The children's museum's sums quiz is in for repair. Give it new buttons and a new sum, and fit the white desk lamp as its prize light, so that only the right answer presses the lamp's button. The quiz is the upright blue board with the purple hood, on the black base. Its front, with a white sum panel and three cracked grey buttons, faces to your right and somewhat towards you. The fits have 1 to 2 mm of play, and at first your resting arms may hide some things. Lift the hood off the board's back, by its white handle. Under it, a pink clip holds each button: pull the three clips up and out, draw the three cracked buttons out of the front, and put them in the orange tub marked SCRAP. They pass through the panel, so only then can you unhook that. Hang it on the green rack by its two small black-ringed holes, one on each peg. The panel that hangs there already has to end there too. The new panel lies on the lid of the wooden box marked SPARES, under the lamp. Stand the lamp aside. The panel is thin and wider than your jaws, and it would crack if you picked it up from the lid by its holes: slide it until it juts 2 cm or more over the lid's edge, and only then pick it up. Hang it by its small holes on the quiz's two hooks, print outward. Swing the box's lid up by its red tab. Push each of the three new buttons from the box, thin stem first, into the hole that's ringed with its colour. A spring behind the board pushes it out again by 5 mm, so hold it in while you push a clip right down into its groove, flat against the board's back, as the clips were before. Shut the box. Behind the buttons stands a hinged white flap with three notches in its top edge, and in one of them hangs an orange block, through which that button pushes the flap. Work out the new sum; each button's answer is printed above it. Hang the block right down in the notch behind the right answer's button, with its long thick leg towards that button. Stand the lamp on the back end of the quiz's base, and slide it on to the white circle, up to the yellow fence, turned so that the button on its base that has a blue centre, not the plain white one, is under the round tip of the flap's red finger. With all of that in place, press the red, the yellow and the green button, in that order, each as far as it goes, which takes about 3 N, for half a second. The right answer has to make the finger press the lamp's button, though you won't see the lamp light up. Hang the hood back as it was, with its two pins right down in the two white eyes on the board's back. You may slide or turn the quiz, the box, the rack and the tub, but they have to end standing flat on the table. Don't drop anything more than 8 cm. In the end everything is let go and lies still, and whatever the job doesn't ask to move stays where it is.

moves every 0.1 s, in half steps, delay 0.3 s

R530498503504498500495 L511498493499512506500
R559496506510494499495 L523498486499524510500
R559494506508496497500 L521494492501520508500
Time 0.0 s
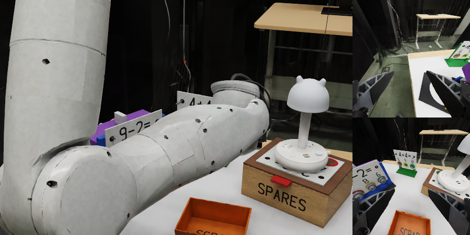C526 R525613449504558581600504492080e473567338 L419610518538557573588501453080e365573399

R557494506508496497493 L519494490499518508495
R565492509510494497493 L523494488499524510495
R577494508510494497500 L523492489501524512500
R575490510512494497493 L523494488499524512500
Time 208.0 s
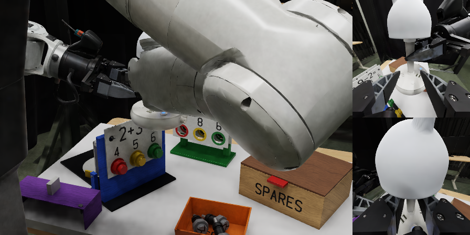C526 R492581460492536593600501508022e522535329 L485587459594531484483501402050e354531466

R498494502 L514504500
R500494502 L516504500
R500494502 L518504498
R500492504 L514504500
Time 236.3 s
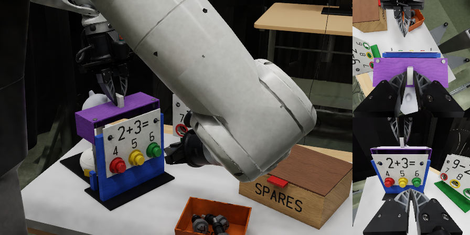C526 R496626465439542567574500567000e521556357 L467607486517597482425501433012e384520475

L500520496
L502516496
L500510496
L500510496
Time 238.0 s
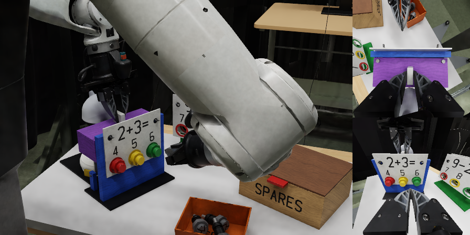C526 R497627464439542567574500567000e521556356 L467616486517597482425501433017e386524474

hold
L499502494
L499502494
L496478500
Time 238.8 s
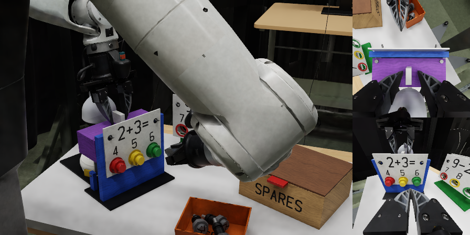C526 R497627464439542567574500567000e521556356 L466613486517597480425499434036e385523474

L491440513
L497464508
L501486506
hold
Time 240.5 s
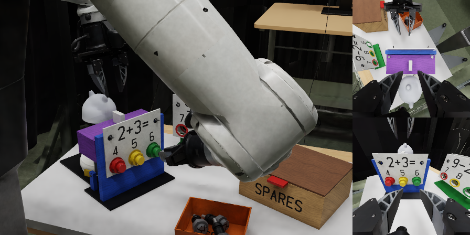C526 R497627464439542567574500567039e521556356 L464599489517597481425500434036e381516476

hold
hold
hold
hold
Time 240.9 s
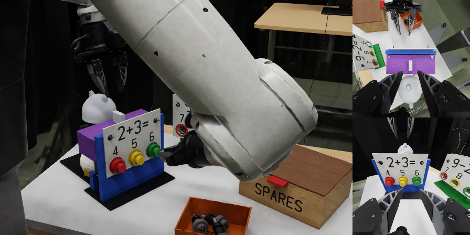C526 R497627464439542567574500567039e521556356 L464599489517597481425500433036e381516476

hold
hold
hold
hold
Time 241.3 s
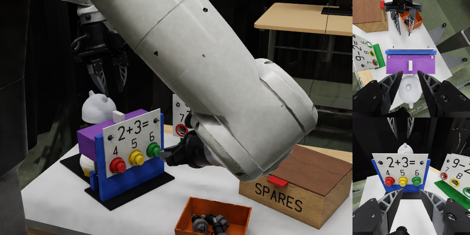C526 R497627464439542567574500567039e521556356 L464599489517597481425500433036e381516476

done
